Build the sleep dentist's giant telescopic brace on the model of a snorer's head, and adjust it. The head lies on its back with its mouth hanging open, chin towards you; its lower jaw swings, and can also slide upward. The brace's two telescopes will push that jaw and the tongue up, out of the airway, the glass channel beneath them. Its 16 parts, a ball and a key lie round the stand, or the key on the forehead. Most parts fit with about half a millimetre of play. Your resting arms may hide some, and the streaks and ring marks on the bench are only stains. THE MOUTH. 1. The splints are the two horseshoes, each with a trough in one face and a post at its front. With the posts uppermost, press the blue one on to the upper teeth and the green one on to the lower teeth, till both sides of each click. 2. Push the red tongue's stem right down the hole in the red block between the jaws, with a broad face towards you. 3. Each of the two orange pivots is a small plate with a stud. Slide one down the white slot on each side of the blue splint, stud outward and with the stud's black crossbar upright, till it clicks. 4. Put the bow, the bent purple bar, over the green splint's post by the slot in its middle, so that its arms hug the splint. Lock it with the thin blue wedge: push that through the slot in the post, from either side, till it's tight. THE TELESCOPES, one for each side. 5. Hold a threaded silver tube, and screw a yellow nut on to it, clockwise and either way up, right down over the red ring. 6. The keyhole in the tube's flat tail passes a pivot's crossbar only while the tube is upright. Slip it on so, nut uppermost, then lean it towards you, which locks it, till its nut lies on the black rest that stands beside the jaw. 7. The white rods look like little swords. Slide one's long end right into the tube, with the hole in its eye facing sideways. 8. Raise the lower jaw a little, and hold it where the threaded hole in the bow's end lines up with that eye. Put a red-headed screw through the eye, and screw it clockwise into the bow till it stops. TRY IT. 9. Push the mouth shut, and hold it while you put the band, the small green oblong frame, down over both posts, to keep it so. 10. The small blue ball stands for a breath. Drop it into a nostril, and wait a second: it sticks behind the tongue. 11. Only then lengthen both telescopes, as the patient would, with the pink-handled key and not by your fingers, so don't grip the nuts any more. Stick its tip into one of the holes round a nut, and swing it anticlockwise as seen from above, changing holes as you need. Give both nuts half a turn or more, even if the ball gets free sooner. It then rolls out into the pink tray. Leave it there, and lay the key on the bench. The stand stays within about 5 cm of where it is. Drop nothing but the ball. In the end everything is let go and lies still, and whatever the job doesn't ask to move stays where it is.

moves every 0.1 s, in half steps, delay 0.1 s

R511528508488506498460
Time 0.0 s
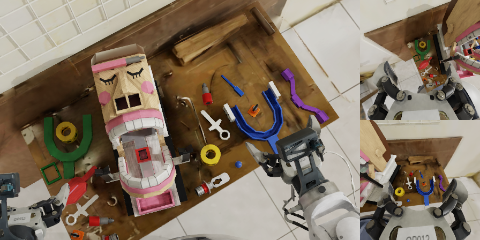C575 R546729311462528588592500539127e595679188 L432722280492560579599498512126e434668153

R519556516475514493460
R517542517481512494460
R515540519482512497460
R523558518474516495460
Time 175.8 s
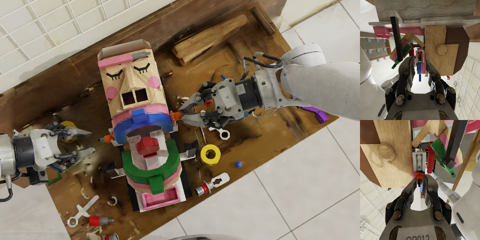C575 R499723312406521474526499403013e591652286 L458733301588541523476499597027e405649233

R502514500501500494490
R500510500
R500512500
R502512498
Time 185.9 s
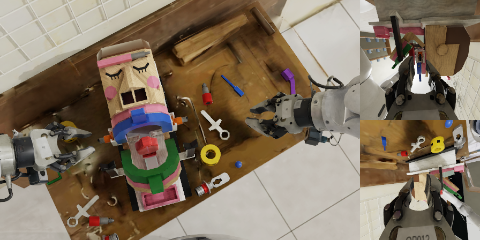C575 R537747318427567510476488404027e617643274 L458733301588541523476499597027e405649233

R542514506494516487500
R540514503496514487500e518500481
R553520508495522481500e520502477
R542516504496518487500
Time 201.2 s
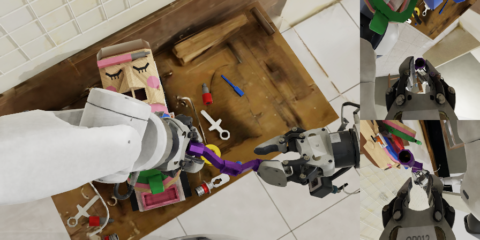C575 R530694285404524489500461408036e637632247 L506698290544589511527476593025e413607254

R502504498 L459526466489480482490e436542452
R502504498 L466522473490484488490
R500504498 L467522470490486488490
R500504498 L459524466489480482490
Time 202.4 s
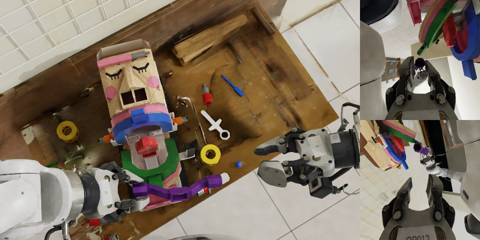C575 R530695285404524489500461408036e637632247 L483711275564576513487494599025e390620227

L475516479492486488490
L469522480491486492490
L477518483495490493490
L486510489497494495490
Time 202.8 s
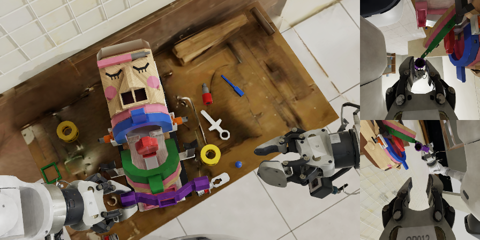C575 R530695285404524489500461408036e637632247 L479714271568572516478500598025e387622221

L490512498
L495512507
L497514508
L501512504
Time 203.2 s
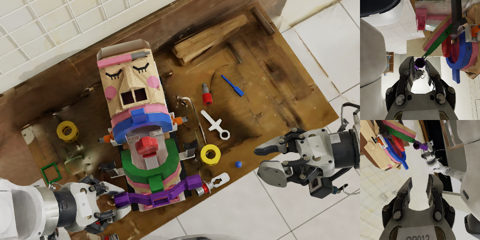C575 R530695285404524489500461408036e637632247 L476716271568571516476501597025e387623219

L501510504498500498490
L499512506
L499510506
L502504500
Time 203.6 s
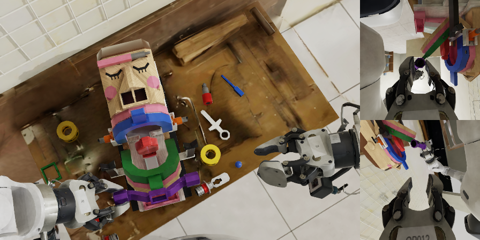C575 R530695285404524489500461408036e637632247 L475719273569571516475502597025e387624220

L504500499
L504500499
L505500497
L505500497
L504500499
L504500499
L504500499
L505500497
L505500497
L504500499
L504498499
hold
L502504502504500501490
L501508506506498501490
L501508504
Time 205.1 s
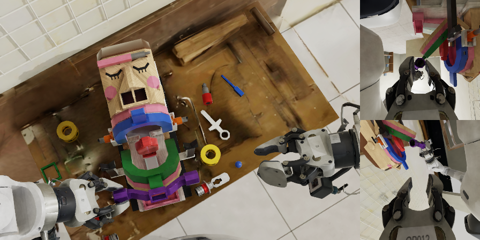C575 R530695285404524489500461408036e637632247 L475719274569571518475500597025e387624221

L501508504
L501510506
L501508506
L502504502
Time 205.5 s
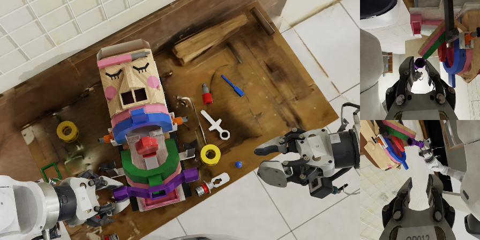C575 R530695285404524489500461408036e637632247 L475721275568570519474499597025e388625221

hold
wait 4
L499510508
L497518516
L495518517
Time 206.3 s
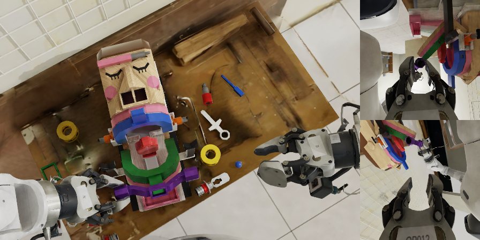C575 R530695285404524489500461408036e637632247 L475723276569570519475499597025e389626223

L495514513
L496512511
L499508508
L499508506
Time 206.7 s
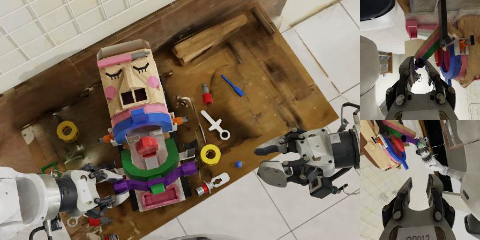C575 R530695285404524489500461408036e637632247 L474725279569570519475499597025e390628225

L499508508
L496510509
L497510508
L499506504
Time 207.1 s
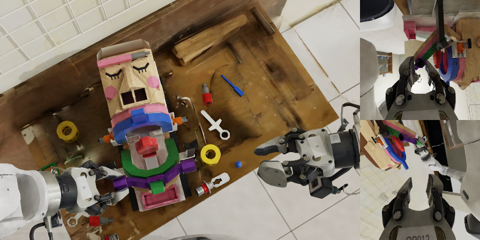C575 R530695285404524489500461408036e637632247 L474727280569570519475499597025e391628226

hold
hold
hold
R500500500500500500488 L500500500502500500514
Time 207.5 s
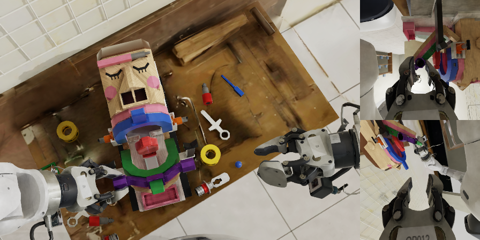C575 R530695285404524489500461408036e637632247 L474727280569570519474499597025e391629226

R500500500500500500488 L500500500502500500512
R500500500500500500492 L500500500500500500509
hold
hold
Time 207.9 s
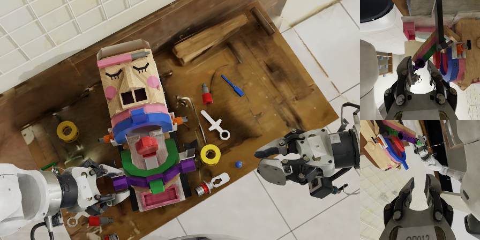C575 R530695285404524489500461408025e637632248 L474727280569570519475499597035e391629226

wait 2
R503524519502506490500 L484484497
R505548538501512482500 L469468492
R505558548501514482500 L459462492
R505556548501514482500 L455466481504504503500
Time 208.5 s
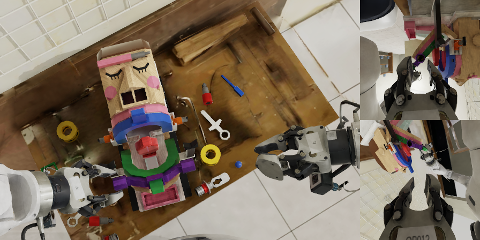C575 R531703290406534495491461408025e636634249 L469722279569570519475499597035e388625222

R507558548502516480500 L451468471506506503500
R507556548502516480500 L449470468508506503500
R505556548501516482500 L449472466508508503500
R505556548501516482500 L447472466508508503500
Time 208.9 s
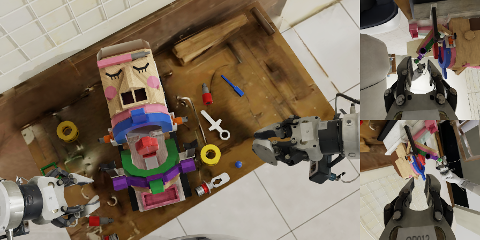C575 R532714298411545504478464409025e634638251 L461717274568571518480494598035e384620213

R505558548502514480500 L447472466508508503500e486484432
R505558548502514480500 L447472466508508503500e488486431
R505556550501516482500 L449472468508506501500
R505556548501516482500 L449472468508506501500
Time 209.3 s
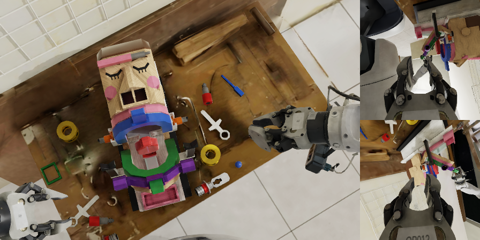C575 R534726307419557513464469412025e631643254 L450712267568572517487489599035e382617201

R505558548502516480500 L469482482
R505558548502514480500 L489492496
R507556548501514482500e474544509
R507556548502516480500e470546507
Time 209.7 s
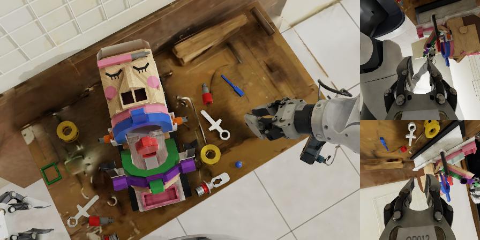C575 R535738316430568521451476416025e627650258 L445709264568572518489486598035e381614195

R507558548502518480500
R505556548501516482500
R507556548501514482500
R507556550502514480500
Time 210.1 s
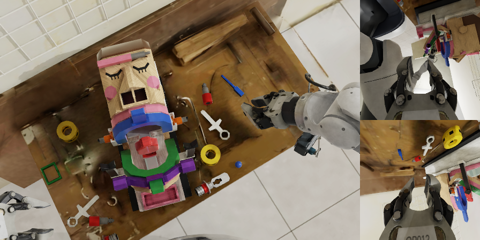C575 R536750325443577528440484422025e620658261 L445709264568571518489486598035e381614194

R506554546501514482500
R504532531500510490500
R505526525500508490500
R507526526502510490500
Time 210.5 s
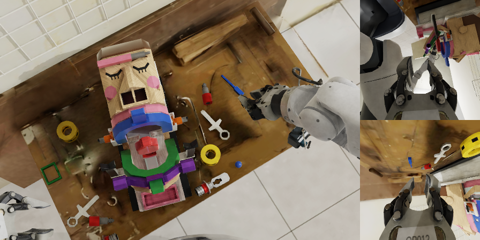C575 R537759332454583532433491427025e613663264 L445709264568572518489486598035e381614194

R502526523502508490500e473522503
R505522519501506492500e477520502
R503516517501506496500
R505514515501506496500
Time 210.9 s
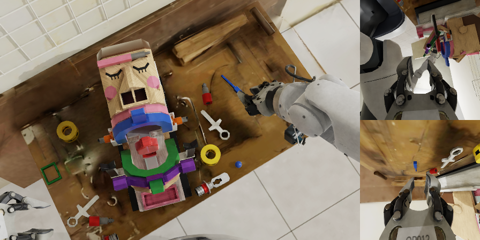C575 R538764336460585534429495429025e608667265 L445709264568572518489486598035e381614194

R504510513501504494500
R502508513501504496500
R501508514501504496500
R504510513501504496500
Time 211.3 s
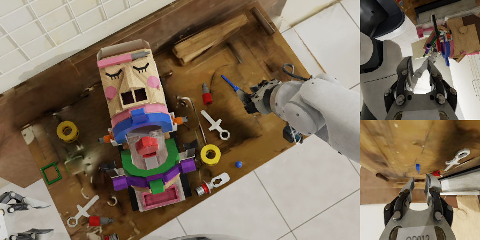C575 R538767337463586535428497431025e605668266 L445709264568572518489486598035e381614194

R502506511
R503502507
R503498505
R501498504
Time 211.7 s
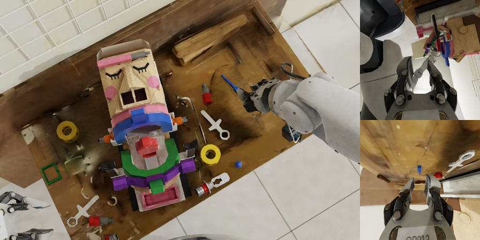C575 R538768338465587535427498432025e603669267 L445709264568572518489486598035e381614194

R501498504
R501498504
R499498504
R499498504
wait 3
R494514509
R487526514
R484528511
R490520508
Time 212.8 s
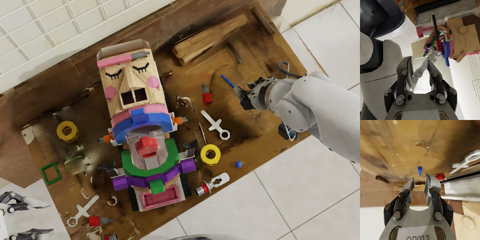C575 R537771341465586536426499432025e600670268 L445709264568572518489486598035e381614194

R493516507
R493516507
R493514505
R495514505
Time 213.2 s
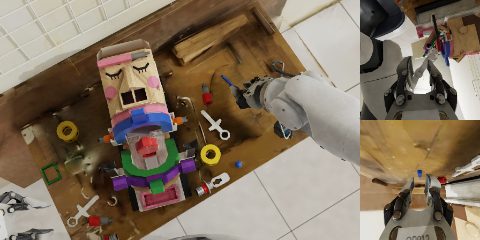C575 R535774342465586536426499433025e595672269 L445709264568572518489486598035e381614194

R495514505
R493512505
R495510503
R498504500
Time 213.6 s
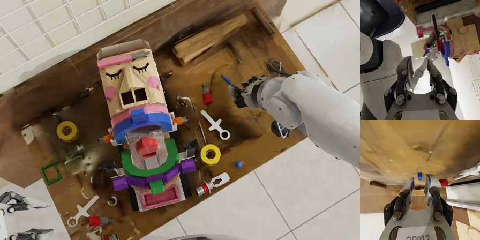C575 R534777344465586536426499433025e592673269 L445709264568572518489486598035e381614194

R498502498
hold
hold
R498500498500498500475
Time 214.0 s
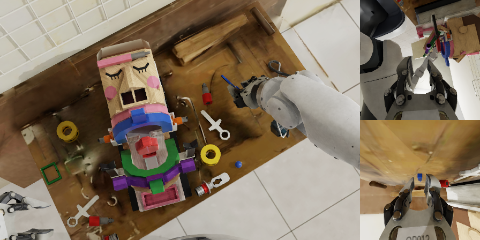C575 R534777344465586536426499433025e591673270 L445709264568572518489486598035e381614194

R498500498500498500475
R498500500500498500487
R498500500500498500491
R498500498500500500491
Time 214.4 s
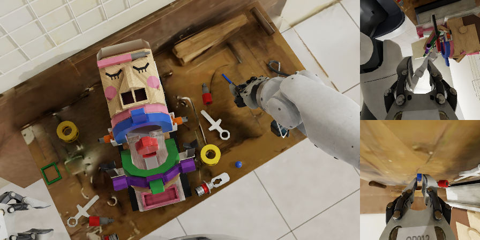C575 R534777344465586536427499432010e591673270 L445709263568572518489486598035e381614194

R500500498500500500491
hold
hold
hold
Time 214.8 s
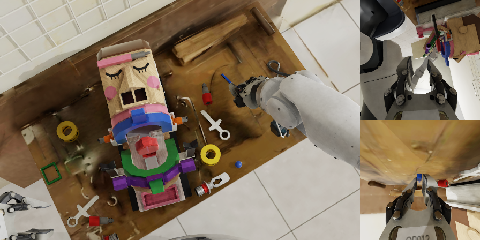C575 R534777344465586536427499432010e592673269 L445709263568572518489486598035e381614195

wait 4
R508472489 L509488508497514495500
R516446481 L517478515494526489500
R513452484 L512480525498520491500
R501456474504490503491 L508482522497518493500
R498452457508484499491 L513478519496522491500
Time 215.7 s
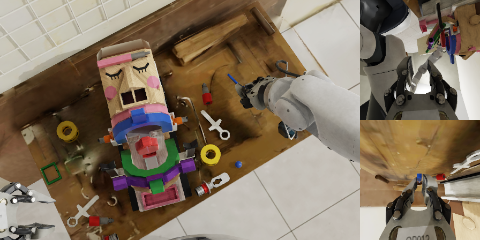C575 R537769340465586536428500431010e601669268 L448706265574567505502490599035e382615202

R502454458509484498491 L514478523498520491500
R491458448508480499491 L512478523498522491500
R490458441511476498491e548482470 L514476523496526489500
R491468448510478500491e538486472 L514480525496520491500e518490566
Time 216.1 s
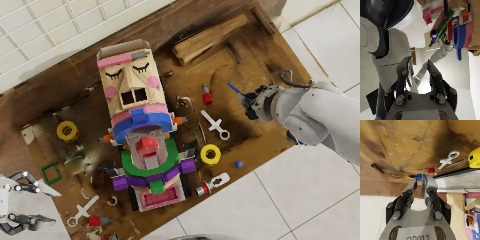C575 R537760332462584538437506422010e611664264 L451701267578562490518493598035e384616212

R489466449510478500491 L514480523496520491500e524486569
R492458446513474498491 L513478519494526491500
R491466452510480500491 L511484518497522493500
R491466452510480500491 L506494513498508498500
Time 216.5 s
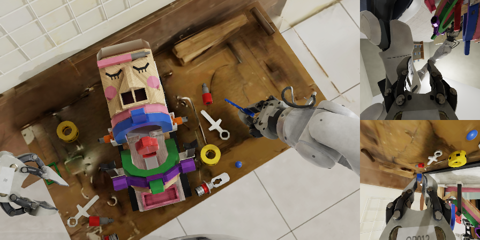C575 R536753322457582538450514414010e619660260 L454696271580555475534494594035e388614224

R490458445514474499491 L501502504
R492466456510480500491 Le507480516
R490466455510480500491 Le509476518
R489456451516474499491 L496502499
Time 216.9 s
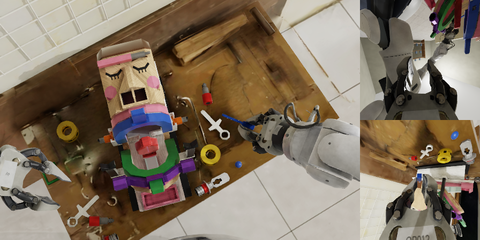C575 R534746313452579538464522409010e625655257 L455696272580554473535495594035e390613228

R491466462510480500491
R489466461511480498491
R486456455517474497491 Le508486514
R488468463510482500491 Le509482516
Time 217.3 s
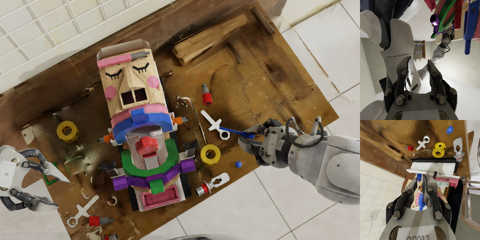C575 R533738306447575539479533408010e629650254 L454696272580554473535495594035e390611229

R486468463512480500491
R482456456519474497491
R484470465510482500491
R482470466513482498491
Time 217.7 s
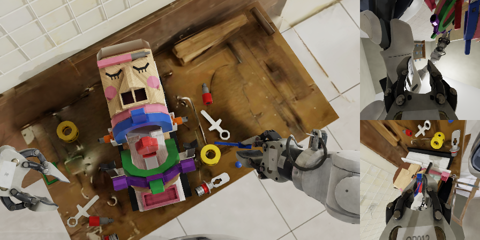C575 R530730299442571539492543410010e632645252 L454696272579554473535495593035e391609231

R477458461521476496491 Le508486512
R460452450523474496491 Le510484514
R456458451523478496491
R468476464513486498491
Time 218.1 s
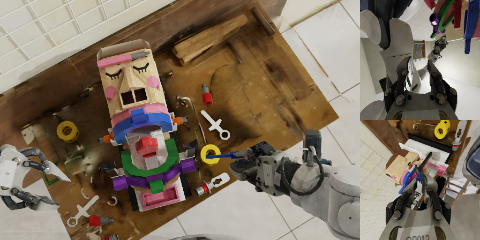C575 R524722292438567541507557418010e633644251 L454696272580554473535495593035e393607232

R465484469511490498491
R462488475515492497491
R457488468513492498491e484542497 Le506490509
R466492475511494498491e487536494 Le508488512
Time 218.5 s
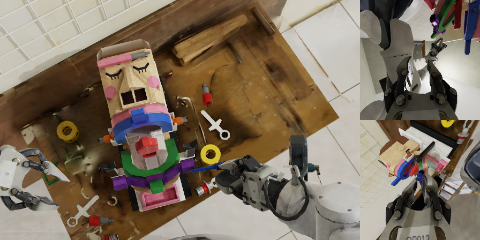C575 R517718286436564543514565426010e631648252 L454696272580554473535495593035e393607233

R473494481507496497491
R478498488
R481502492
R484506497502498500491
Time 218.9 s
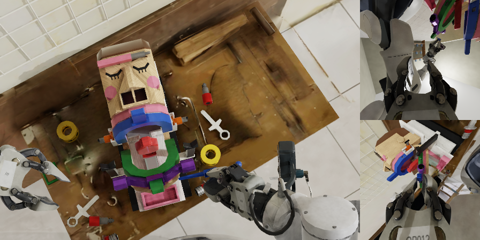C575 R512717284436562545516568429010e628653252 L454696272580554473535495593035e394606234

R486506499
R486506497
R486506497 Le508490510
R488506498 Le508490510
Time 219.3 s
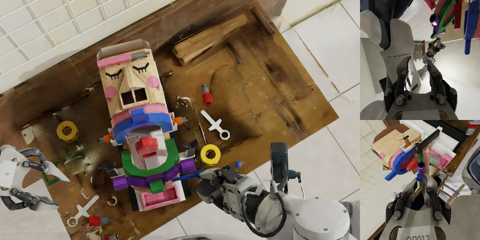C575 R509718283435562545516569429010e626656252 L454696272580554473535495593035e394606234

R494504499
hold
hold
hold
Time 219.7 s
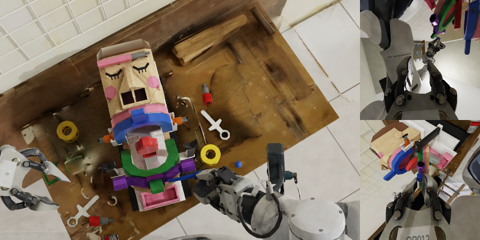C575 R508718283435562545516569429010e625658253 L454696272580554473535495593035e395604235

hold
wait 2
R494502499503500496491
R488504500
R484504497502500498491
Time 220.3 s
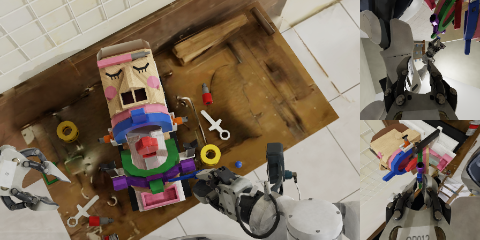C575 R507719283437562546518569430010e624659253 L454696272580554473535495593035e395604235

R486502497
R485502495
R485500495
R492500499
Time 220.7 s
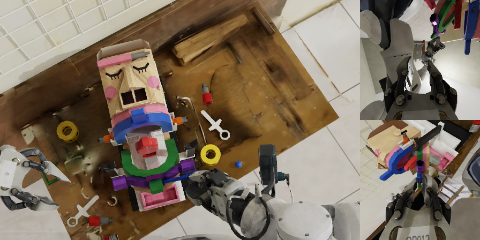C575 R504719282437562546518570431010e622662254 L454696272580554473535495593035e395604235

hold
hold
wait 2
R486500497
R475500493
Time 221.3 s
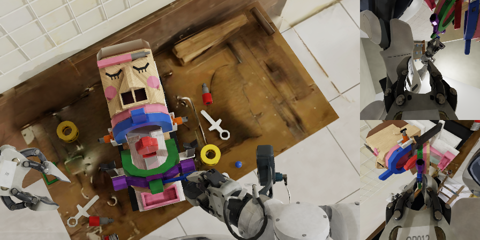C575 R503719282437562546518570431010e621663254 L454696272580554473535495593035e395604235

R471500493
R482500497
R486500497
R486500497
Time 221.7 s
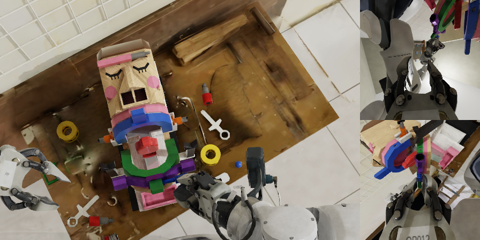C575 R499719281437562546518570431010e617667255 L454696272580554473535495593035e395604235

R485500495
R487500495
R486500497
R486500497
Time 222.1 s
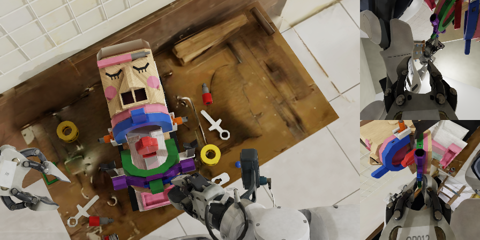C575 R496719281437562546518570431010e615668255 L454696272580554473535495593035e395604235

R492500499
hold
hold
hold
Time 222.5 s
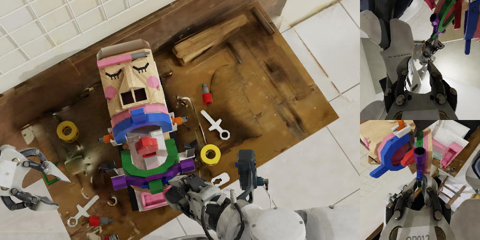C575 R496719280437563546518570431010e614669255 L454696272580554473535495593035e395604235

R496500499
R494500499
R494500499
R496500499
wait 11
R496500497500498500515
R496500497500498500515
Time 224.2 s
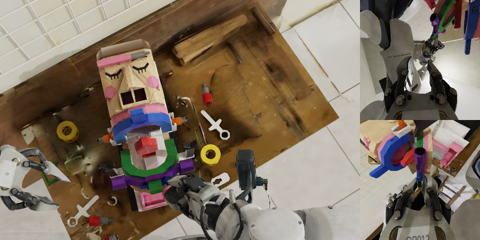C575 R495719280437563546518570431011e613670255 L454696272580554473535495593035e395604235

R498500500500500500512
hold
hold
hold
